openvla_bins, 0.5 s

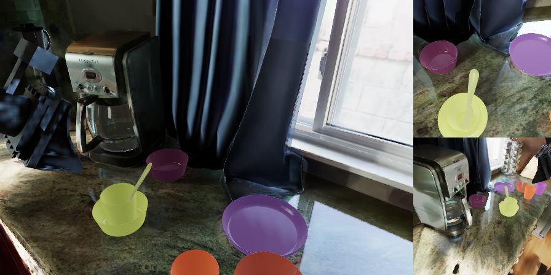R -222 38 449, 59 30 75, 66 35 -66, 51. Camera 474, 0 -88 -47

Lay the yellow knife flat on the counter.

134 134 168 133 155 137 158
